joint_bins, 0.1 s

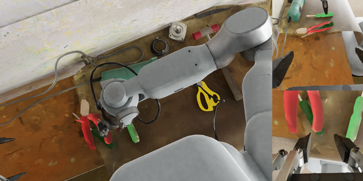R joints -1 64 -70 109 154 -3 68, 234 57 91, -18 18 -97, 0 -98 -18, 44. L joints 122 1 -49 -91 -45 -32 62, 266 321 191, 0 -78 -63, -100 0 0, 100. Camera 96 29 1292, 19 -8 -98, -39 -92 0

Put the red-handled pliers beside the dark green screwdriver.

122 128 135 127 123 125 130 110 128 128 128 128 128 128 128 255
